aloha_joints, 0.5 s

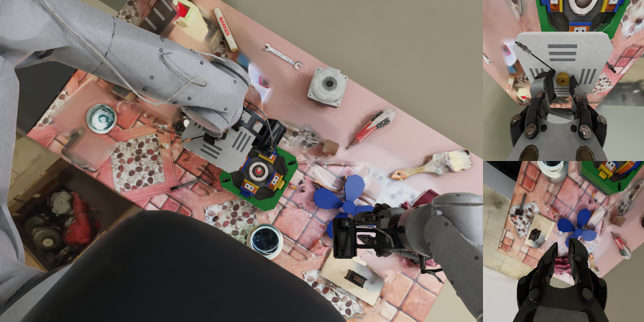R joints 19 -43 -45 -100 -60 -49 4, 331 -185 154, -19 30 -94, 84 55 1, 19. L joints -8 -59 36 -98 18 -15 -50, 355 159 117, 0 0 -100, -100 -5 0, 24. Camera 198 8 1078, 13 8 -99, 54 -84 0
[-0.143, -1.033, 0.636, -1.705, 0.318, -0.259, -0.880, 0.20, 0.338, -0.751, -0.779, -1.751, -1.043, -0.861, 0.075, 0.16]

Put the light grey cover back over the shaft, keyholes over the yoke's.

[-0.152, -1.063, 0.614, -1.733, 0.284, -0.219, -0.914, 0.00, 0.428, -0.737, -0.889, -1.750, -1.097, -0.842, -0.028, 0.17]
